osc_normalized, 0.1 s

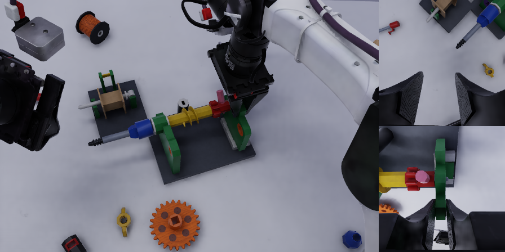R 361 -113 111, 8 2 -100, 31 -95 1, 13. L 281 202 203, 57 -30 -77, -47 -88 0, 46. Camera 3 12 706, 47 -5 -88, -1 -100 5

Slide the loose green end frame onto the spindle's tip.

[-0.001, 0.007, 0.000, 0.008, 0.002, -0.001, 0.44, 0.000, 0.000, 0.000, 0.000, 0.000, 0.000, -0.05]
